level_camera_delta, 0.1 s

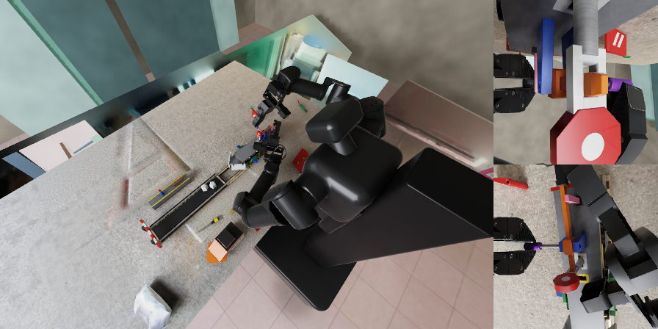R 47 852 800, -37 93 1, -68 -26 -68, 13. L 186 863 813, 27 -1 96, 0 -100 -1, 12. Camera 996, -1 85 52, 100 1 0

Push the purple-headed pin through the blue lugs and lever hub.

R503500496500500500487 L500500500500500500488
